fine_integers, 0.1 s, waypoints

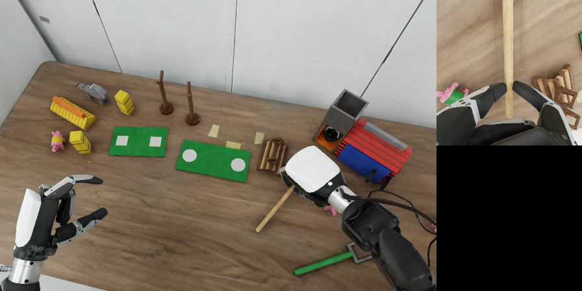R 480 -159 46, 21 -5 -98, 50 87 6, 7, tips -6 143 174, -4 169 169, -12 129 110, -34 125 105, -51 127 109. L 313 218 197, 50 -83 -25, 65 17 74, 50, tips 56 120 171, 51 191 164, 41 132 105, 62 129 97, 78 128 96. Camera 169 -42 764, 46 10 -88, 22 -98 0
47964,-15882,4594,7612,28278,145,655,-570,14319,17399,-384,16923,16923,-1229,12917,11040,-3400,12488,10484,-5074,12694,10890,31259,21752,19701,14837,10641,-1114,5004,5560,11965,17142,5136,19128,16422,4069,13163,10524,6230,12857,9732,7791,12796,9589

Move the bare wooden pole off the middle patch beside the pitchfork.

47263,-17844,3207,7949,29320,-206,0,-600,14190,17452,-387,16934,16928,-1229,12917,11040,-3400,12488,10483,-5074,12694,10889,31272,21803,19678,14760,10670,-1175,4950,5578,11879,17147,5152,19196,16422,4067,13163,10517,6228,12857,9725,7789,12796,9581
